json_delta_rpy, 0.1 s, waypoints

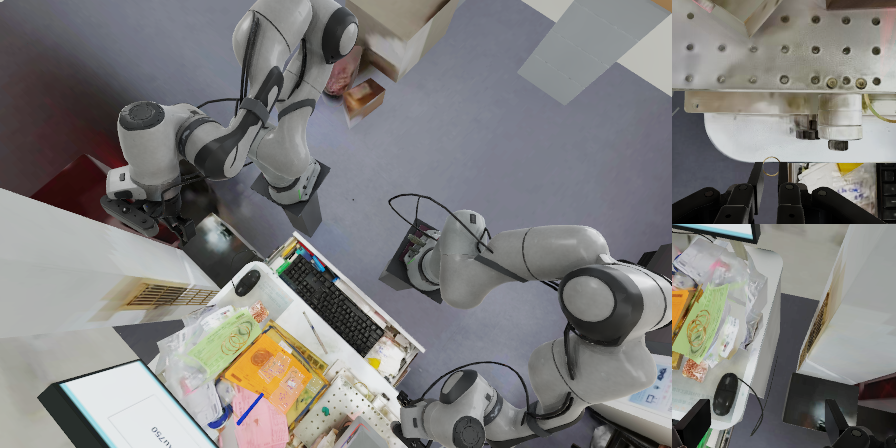R 349 -358 396, 48 -2 -88, 3 -100 4, 88. L 416 433 92, 20 -8 -98, -18 -98 4, 15. Camera 270 86 1169, -21 -13 -97, -53 85 0

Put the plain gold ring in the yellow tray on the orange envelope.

{"left": {"position": {"x": -40.4, "y": -48.7, "z": 10.0}, "rotation": {"roll": 2.5, "pitch": -0.1, "yaw": -0.3}}}
